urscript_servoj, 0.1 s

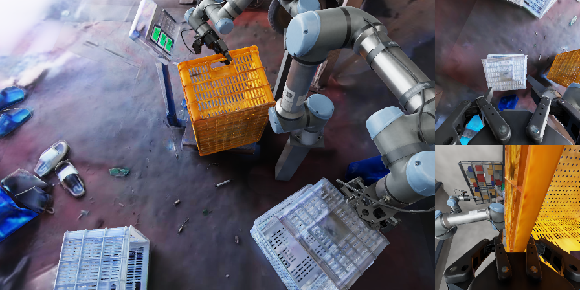R joints -60 -118 -102 -92 162 -39, 390 49 740, -65 72 -23, 9 -23 -97, 45. L joints 17 -86 -86 -98 90 69, -6 786 956, 0 0 -100, 60 -80 0, 88. Camera 381 1008 1749, 3 -45 -89, -100 -7 0
servoj([-1.0536, -2.0516, -1.7831, -1.6025, 2.8293, -0.6776]) # right
rq_move(124) # right
servoj([0.2931, -1.5038, -1.5001, -1.7068, 1.5705, 1.2027]) # left
rq_move(0) # left

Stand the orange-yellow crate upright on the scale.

servoj([-1.0361, -2.0542, -1.7800, -1.5422, 2.8578, -0.6144]) # right
rq_move(126) # right
